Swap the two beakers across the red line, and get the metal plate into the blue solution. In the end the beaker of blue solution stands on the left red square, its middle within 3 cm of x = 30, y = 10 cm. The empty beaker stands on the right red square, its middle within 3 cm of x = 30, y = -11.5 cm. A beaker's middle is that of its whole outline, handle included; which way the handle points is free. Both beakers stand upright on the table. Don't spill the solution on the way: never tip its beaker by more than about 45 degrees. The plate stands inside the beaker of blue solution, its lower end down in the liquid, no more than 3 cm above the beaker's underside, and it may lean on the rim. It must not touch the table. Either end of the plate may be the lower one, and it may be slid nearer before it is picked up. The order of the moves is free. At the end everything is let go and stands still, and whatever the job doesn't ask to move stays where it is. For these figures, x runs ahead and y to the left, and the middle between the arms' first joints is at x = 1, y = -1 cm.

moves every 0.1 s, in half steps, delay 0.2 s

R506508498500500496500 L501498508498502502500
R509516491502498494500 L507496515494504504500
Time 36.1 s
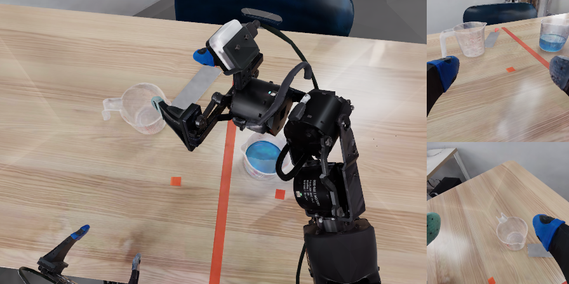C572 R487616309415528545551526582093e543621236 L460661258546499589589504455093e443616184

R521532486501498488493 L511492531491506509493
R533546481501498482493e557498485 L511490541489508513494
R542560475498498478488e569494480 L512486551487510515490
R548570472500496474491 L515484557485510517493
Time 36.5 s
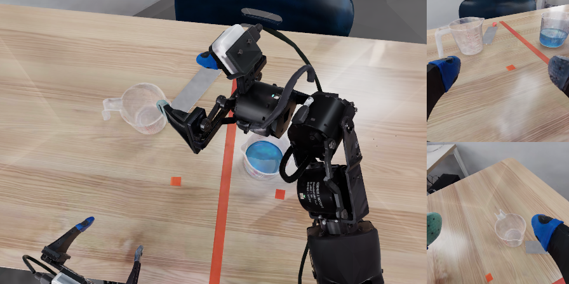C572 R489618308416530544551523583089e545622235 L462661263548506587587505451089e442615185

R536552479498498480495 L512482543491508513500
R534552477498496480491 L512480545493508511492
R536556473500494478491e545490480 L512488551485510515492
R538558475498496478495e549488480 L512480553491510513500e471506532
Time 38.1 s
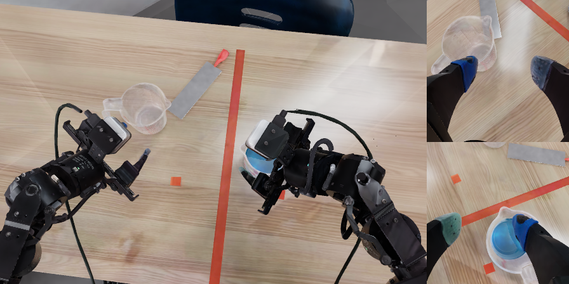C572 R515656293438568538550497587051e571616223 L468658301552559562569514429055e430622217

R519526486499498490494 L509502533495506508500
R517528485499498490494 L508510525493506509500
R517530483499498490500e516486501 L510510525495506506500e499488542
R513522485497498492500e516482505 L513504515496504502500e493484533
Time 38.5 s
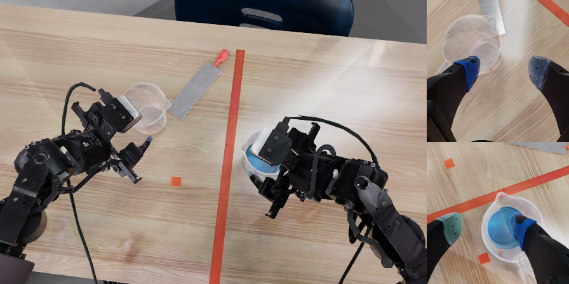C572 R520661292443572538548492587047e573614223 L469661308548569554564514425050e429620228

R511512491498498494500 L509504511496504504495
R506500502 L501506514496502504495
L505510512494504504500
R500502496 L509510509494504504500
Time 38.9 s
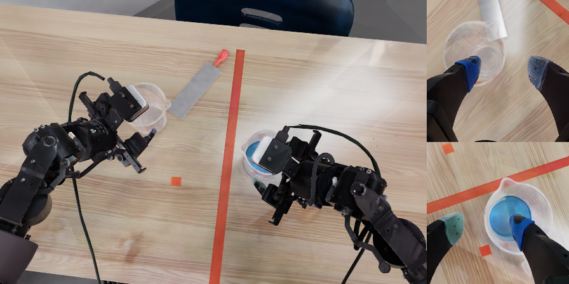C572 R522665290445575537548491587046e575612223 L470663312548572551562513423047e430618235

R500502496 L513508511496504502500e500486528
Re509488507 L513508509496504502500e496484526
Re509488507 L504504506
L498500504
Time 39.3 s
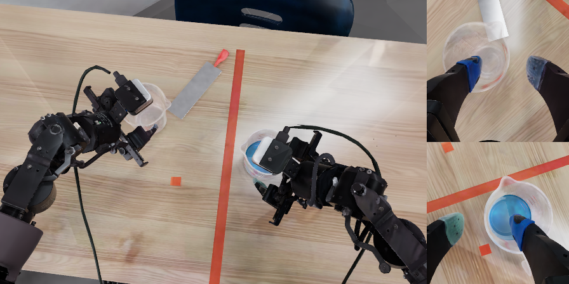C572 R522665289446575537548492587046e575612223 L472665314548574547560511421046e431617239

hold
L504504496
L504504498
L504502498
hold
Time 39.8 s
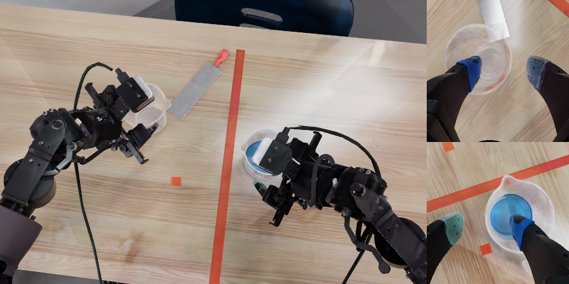C572 R522665289446576537547492588046e576610224 L471664315547575547560512421046e430616240

hold
hold
R498504500 L504506500
R498510502 L504510502
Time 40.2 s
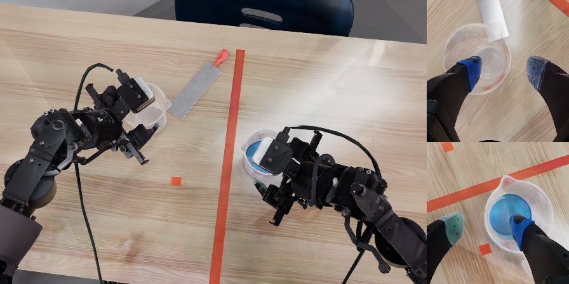C572 R522665289446576537548491587046e576610224 L472665315547575546560512421046e430616240

R494520502 L504522504
R492530505 L508530505
R484538503500498500492 L514540503498500500492
R482544503500498500492 L516544505500500500492e518500521
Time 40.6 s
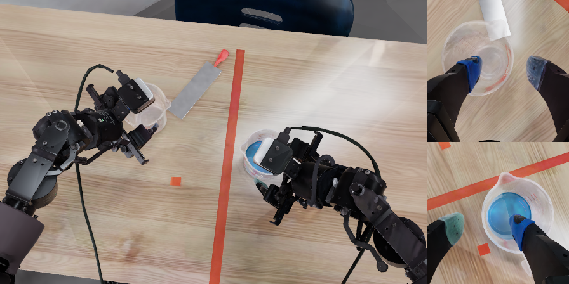C572 R522668290446575538548491587046e575611225 L471667315546575547560512421046e431616241

R482540503500498500493 L514538505500500500493e514496521
R484532501e483506517 L510532505
R488518501500500502463e491500513 L506514505500500500463
R492506503500498500464 L506506502500500500464
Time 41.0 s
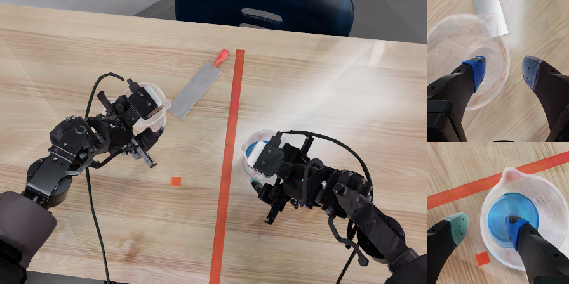C572 R521675291446576538548490587037e572613226 L473675316546575547560512421036e434616244

R494498504500500500479 L502500500500500500479
R494498500500500502495 L502500500500502500495
R494498500500500502495 L502500500500502500495
R496500500500500500495 L502500500500500500495
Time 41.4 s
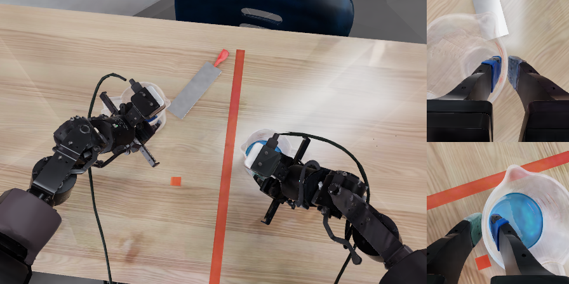C572 R520677291447576537548490587006e571613228 L474677316546575547560512421006e435617245

R494492500 L504494500
R496486500 L504488500
R498474500 L502476500
R498462502 L500466498
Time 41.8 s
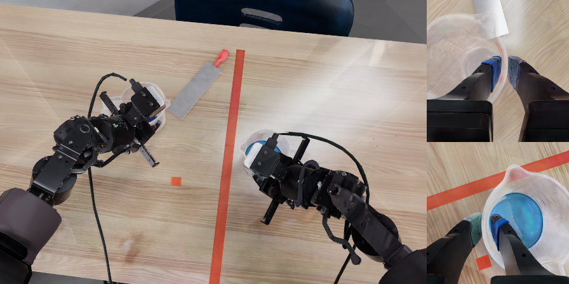C572 R520677291447576537548491587006e571613228 L474676316546576546560512421006e435616245

R504456506 L494460502
R507456509 L492464501
R507470509 L496480498e482486501
R507484509 L496492498e488488503
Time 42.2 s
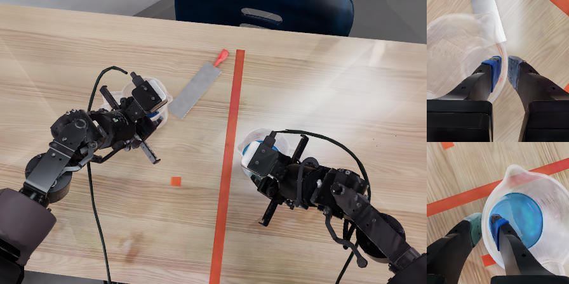C572 R518671289446576535547492588006e573612227 L475670316547576546559512420006e433616244

R504492506 L494500498
R502494506 L498496502
R502494506 L500496502
R502494506
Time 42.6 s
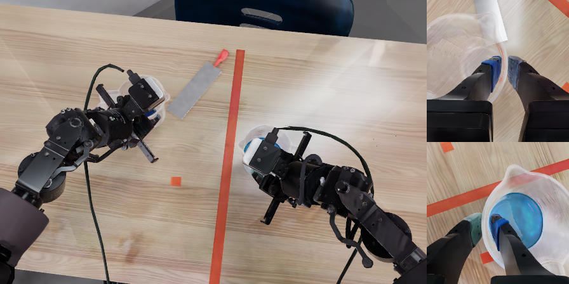C572 R519669290446576536547491588006e574611227 L475669316546576546560511421006e431614244

R502494506
R502496504
hold
hold
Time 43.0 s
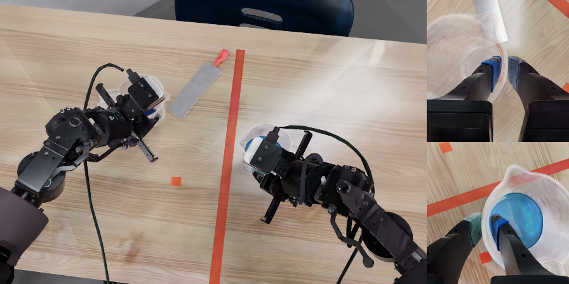C572 R519668290446576537547491588006e574611227 L475668316546576546560512421006e431614244

hold
R506496500 L507494493500502500495
R512492499 L515488489500504500495
R526486496500504500495 L532482475500510500495
R536482495500506500495 L545480462498512500495
R546484492498506500495 L556484453498514500495
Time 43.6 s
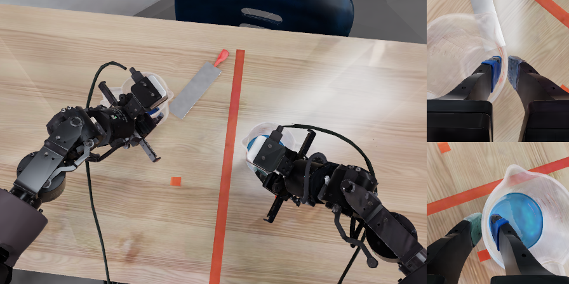C572 R521667291446575538548491587006e575610226 L477665316548575546558512420006e431614244

R549490490498508498495 L558490449498516500495
R547492488498508498495 L554494451498516500495
R547496486498506498495 L558498453498516500495
R551500488498506498495 L562502453498516500495
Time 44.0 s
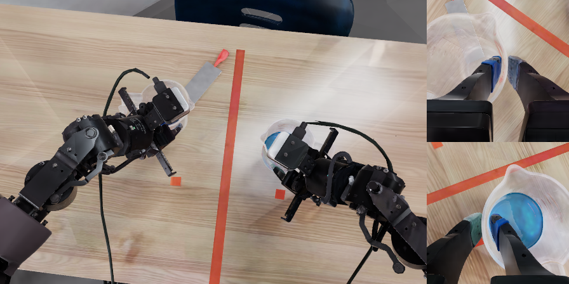C572 R527663291447575540552490585006e579607224 L486662309551575542551513415006e430614243

R553502488498508498495 L568504448498518500495
R535504491498506498495 L543504466498510500495
R537506489498506498495 L543504466498510500495
R541506489498506500495e515478489 L551504460500512500495
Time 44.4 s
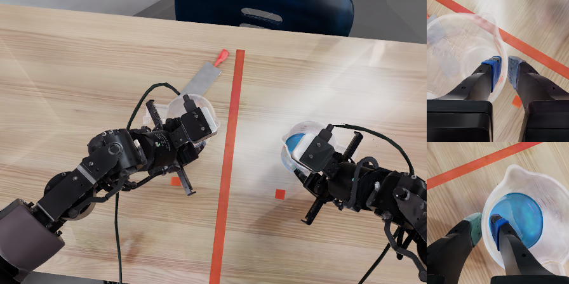C572 R537661290450575543556490582006e583603220 L498661300555575535541512410006e433616243

R555508487498510498495e517472487 L568504446500518498495
R543510490498506496495 L545504462498512498495
R542506493498506498495 L543504466498510500495
R546504492498506500495 L551504460498512502495
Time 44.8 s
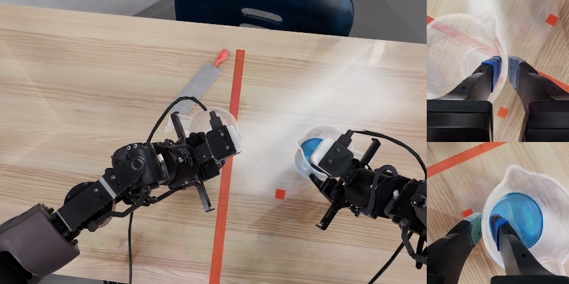C572 R543662288450575545559491580006e585600218 L506661294558575532534513407006e436618243

R555506487498508498495 L568500448498518498495
R541508491498508496495 L545498466500512498495
R537508489496506498495 L544500468500510500495
R539506491498506500495 L553502462500512500495
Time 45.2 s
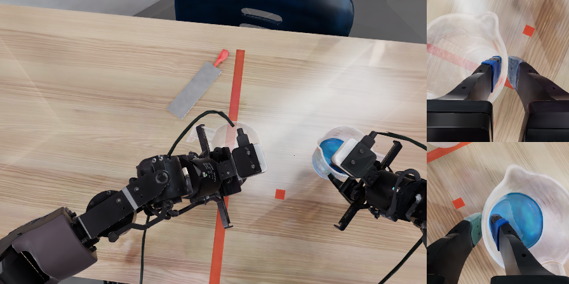C572 R551661288452574547562490578006e587597216 L516662287560576526526512404006e440620243

R549506490498508498495 L568500448498518498495
R537506491498506496495 L542502469498510500495
R531506491498506498495 L542506469500510500495
R531506489 L549512464500512502495
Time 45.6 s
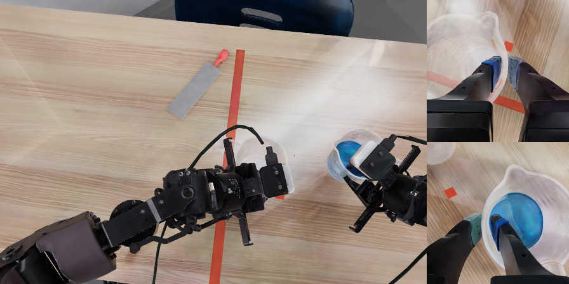C572 R559661287455575549566490575006e588595214 L527661279563575519516512402006e446622244

R533506489498506500495 L553512460498514500495
R525506492498504498495 L547522464498512500495
R511506493 L538534473500510502495
R504504496 L528526478500508502495
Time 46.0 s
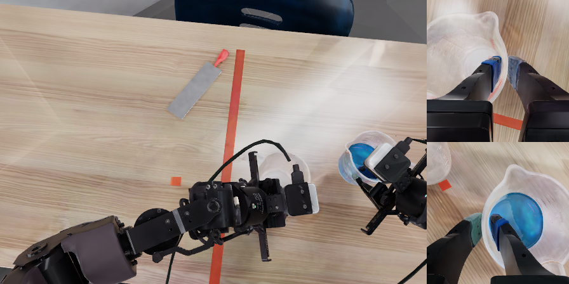C572 R563661286456574550568490573006e589594213 L535663272564575515509512401006e452624244

R504504496e502490506 L517528487
R504506496e502490506 L511532491
R506502498 L507534491
R504498504 L505522490
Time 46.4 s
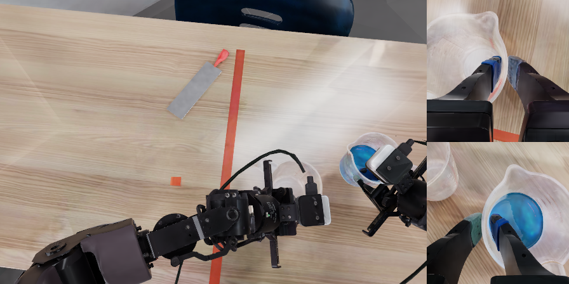C572 R563662286456574550568491573006e589593213 L540667270565575513505513401006e456625244

L504518494
L504520496
L502522496
L504518494
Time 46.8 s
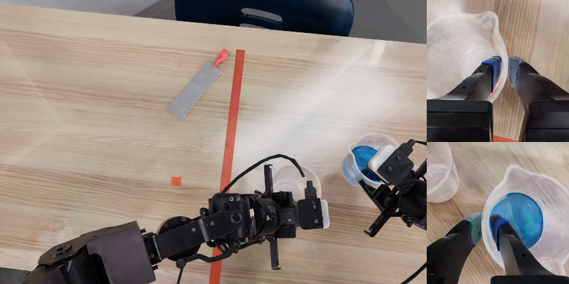C572 R564662285457575550568491573006e589593214 L540672269564575512504513401006e457625243

L504516494
L504516494
L502514496
L502510496
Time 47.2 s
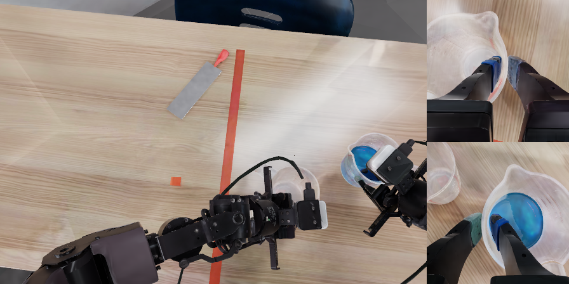C572 R564662285456575550568491573006e589593214 L540675269564576512504512401006e458625243

L502506496498502500535
L502504496498502500535
L502504496498500500525e505506490
L502504496500500500506e505506488
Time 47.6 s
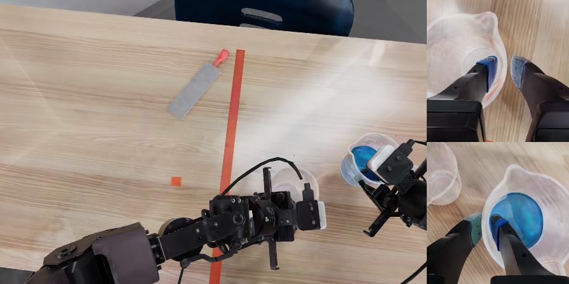C572 R564662285456575550568491573006e589593214 L540677269565575512504512401024e459625243

L502504496
L500504498
hold
hold
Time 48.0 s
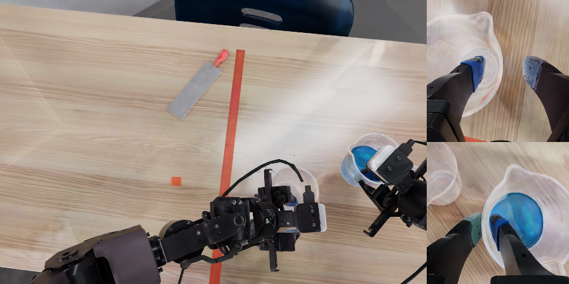C572 R564662285457575550568491573006e589593214 L541677268564576511503512401039e459626242

hold
hold
hold
L498490498
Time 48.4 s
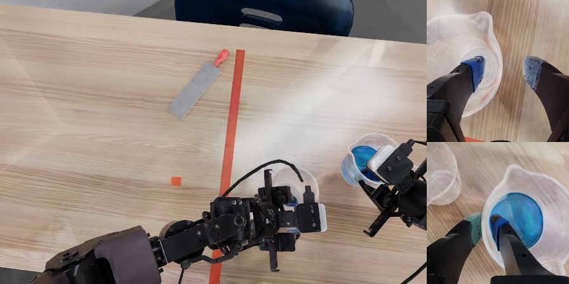C572 R564662285457575550568491573006e589593214 L541677268564576511503512401039e459626241

L496482498
L494460498
L488448501
L481442510500496498500
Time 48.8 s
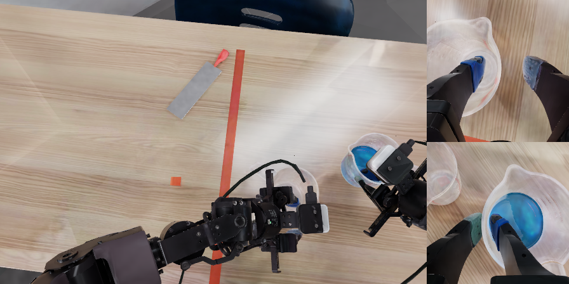C572 R564662285457575550568491573006e589593214 L541675268564576511503512401039e459626241

L475444518500492496500
L467456535500484494507
L462468545500478494507
L455484558500472494511
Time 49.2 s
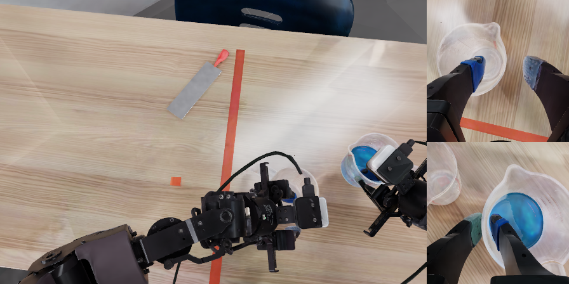C572 R564662285457575550568491573006e589593214 L538665269565575512507510401040e454625241

L453494560499470492507
L467500541500478494500
L467502541498478494507
L462500551497474492507
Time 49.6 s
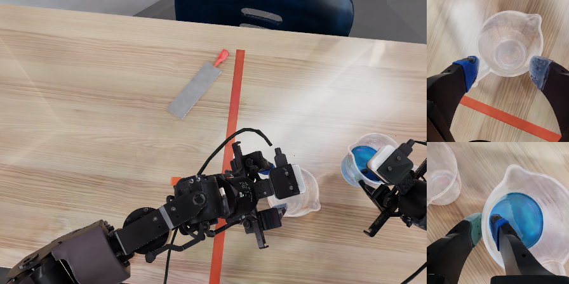C572 R564662285457575550568491573006e589593214 L531661279566572523523510403052e450625241

L464502547498478494500
L462506545498476494508
L460504553497472492507
L464506545498478496500
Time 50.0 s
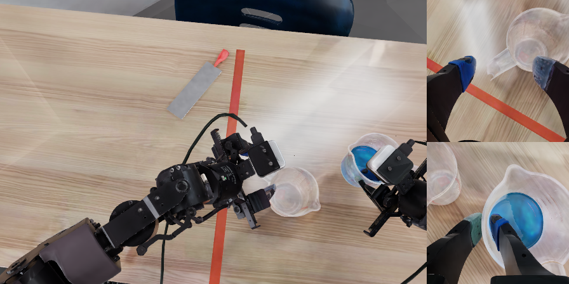C572 R564662285457575550568491573006e589593214 L525661287565569532537507408058e447625240

L464504545498476494507
L460502555497472492507
L464504545500478494500
L462504547500476494507
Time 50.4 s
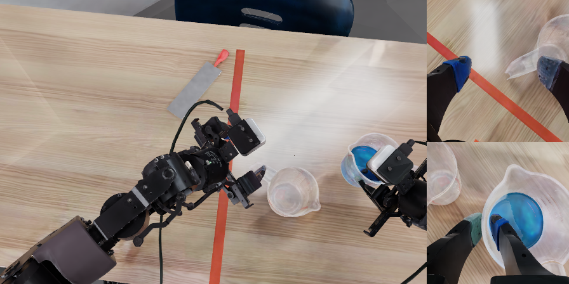C572 R564662285457575550568491573006e589593214 L518661297563566542554502416069e446625239

L459500558497472492507
L466502547498478494500
L468500549500478494507
L463500559499472492507
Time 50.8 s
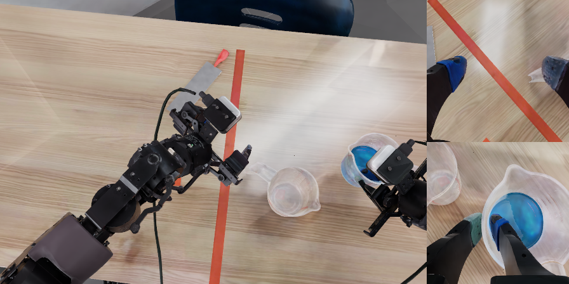C572 R564662285457575550568491573006e589593214 L510663307557564551568498426078e446624239

L472498548500478494500
L478502548500480494505
L477508560499476492500
L471516569499472492505
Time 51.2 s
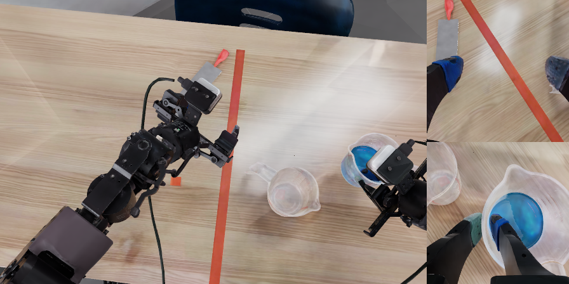C572 R564662285457575550568491573006e589593214 L504664315551563559578495438085e447624241

L477518568501474492500
L484524555499480492500
L490528545498484494500
L493530533496486496500
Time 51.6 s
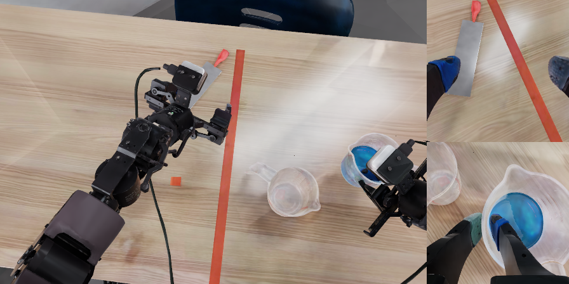C572 R564662285457575550568491573006e589593214 L498669327544561566587490452091e453623246

L496532524496490496500
L501514516
L499514512498496500500
L499514510500494500500
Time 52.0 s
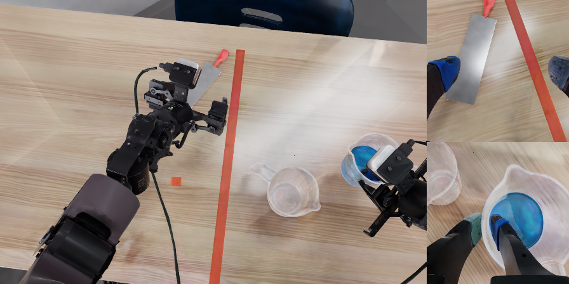C572 R564662285457575550568491573006e589593214 L496676332540562567590487459091e460620251

L498512506
L500508504498498500500
L500508504
L500506504
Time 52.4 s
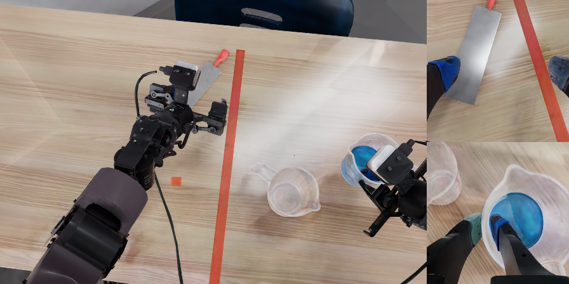C572 R564662285457575550568491573006e589593214 L496680332538564567592486462091e463618254

L500504500500500500500
L500504498
L498506496498500500500
L498508494
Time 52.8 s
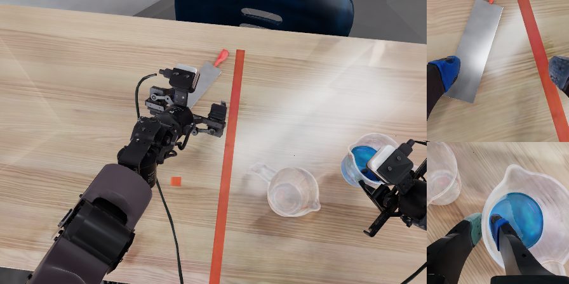C572 R564662285457575550568491573006e589593214 L496682332538564567592485463091e466616255

hold
hold
hold
hold
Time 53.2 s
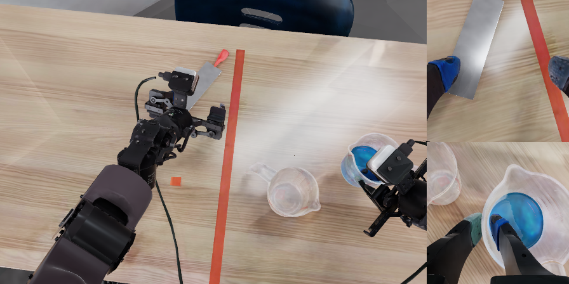C572 R564662285457575550568491573006e589593214 L495684331537565566592484464091e466616255

hold
L502506494498500500500
L501514486
L502520480496502500500
L500526476494502502500
L500524476494500502500
L498524476494500502500
L496524476494500500500
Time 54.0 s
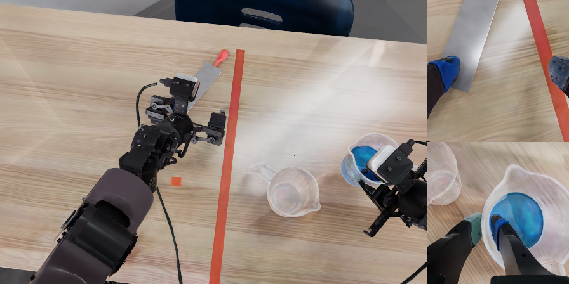C572 R564662285457575550568491573006e589593214 L495686328538566565592484464091e467617255

L492522479494500502500
L492522473494500502500
L491528463492502503500
L489528459490502503500
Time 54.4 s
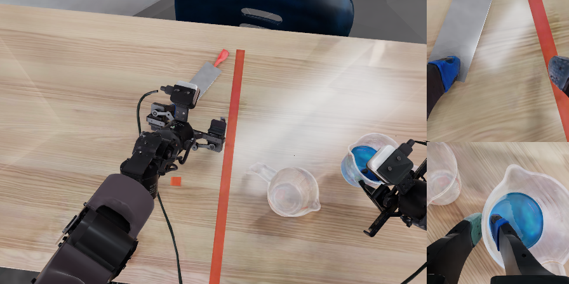C572 R564662285457575550568491573006e589593214 L495689325537568564592483464091e467618253

L485526459490500503500
L482524453490500503500
L480526451490498505500
L478526446490498505500
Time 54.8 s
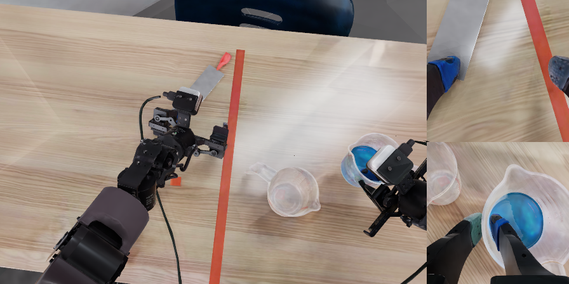C572 R564662285457575550568491573006e589593214 L497689322539567563591483462091e462622248

L477526442490500503500
L475526436490500503500
L475526434490498505500
L477524444490498505500
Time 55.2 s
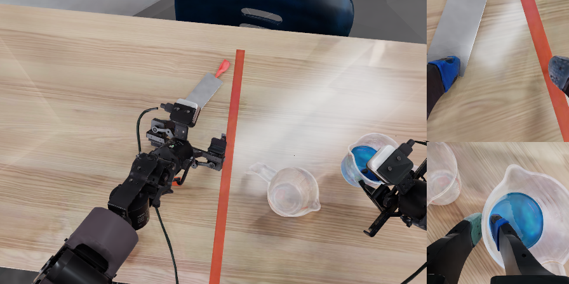C572 R564662285457575550568491573006e589593214 L496689315540566563591483462091e457626241

L480520455490500505500
L481512467490498505500e475500486
L484502477490498505500
L483488487495504506500
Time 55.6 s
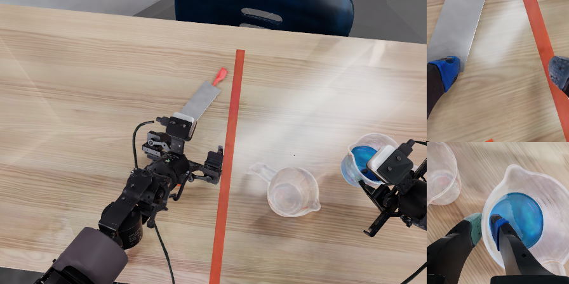C572 R564662285457575550568491573006e589593214 L494689309539567563591482463091e452628235

L482474497498506506500
L475472512503510508495
L469476519505516512495
L460484525505520516490
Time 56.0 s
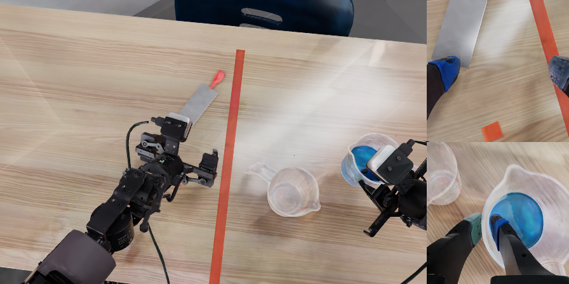C572 R564662285457575550568491573006e589593214 L491687307538571560591484462091e448627234

L460484531507520515492
L468490527507514511495
L469498519505510510494
L475498516503510510495
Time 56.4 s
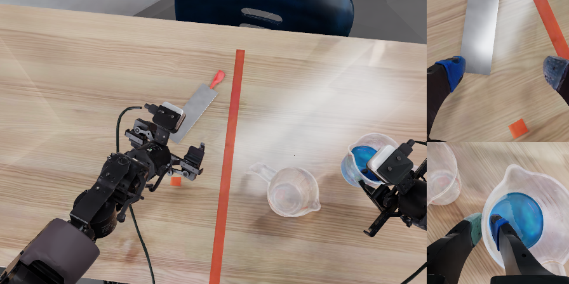C572 R564662285457575550568491573006e589593214 L486684311540572557586492449080e444625237

L475496516503508510500
L481496514504506506500
L483500511502506506500
L481500510503506508500
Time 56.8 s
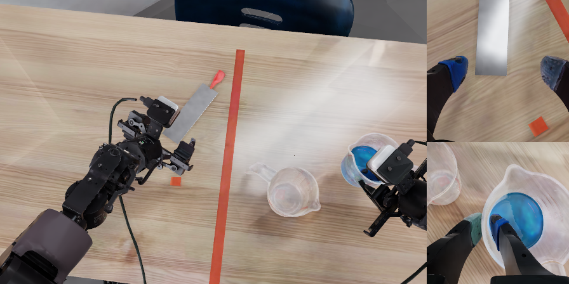C572 R564662285457575550568491573006e589593214 L483683313541572556583497444075e442623240

L479496514503508508500
L481498512502506506500
L485498511
L492498505
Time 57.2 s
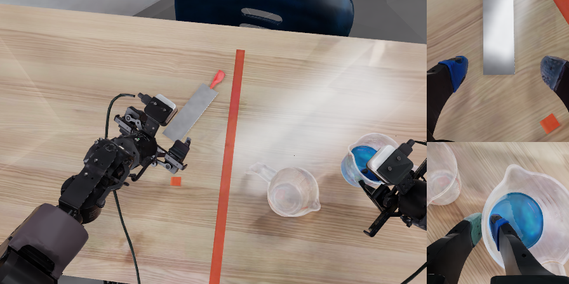C572 R564662285457575550568491573006e589593214 L480683315541573554580500439075e442622241

L496498502
L496498502
L496498502
L496498502
L496498502
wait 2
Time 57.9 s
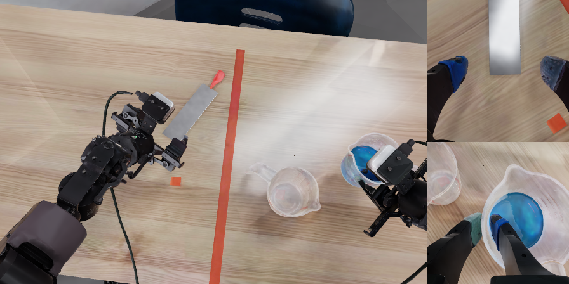C572 R564662285457575550568491573006e589593214 L479683316540573555579501439075e441621242

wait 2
L500504500500500500495
L500508500500500500495
L504518498500498500495
L506526498
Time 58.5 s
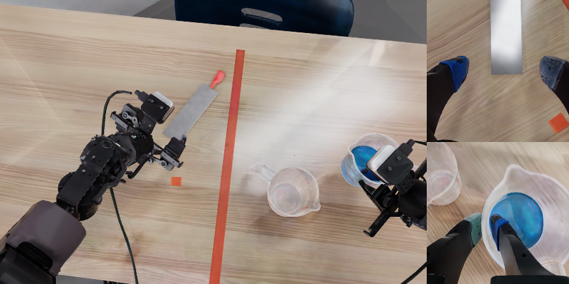C572 R564662285457575550568491573006e589593214 L479683316540573555579502439072e441621242

L510532497
L510532499500498498500
L510528499
L510526497
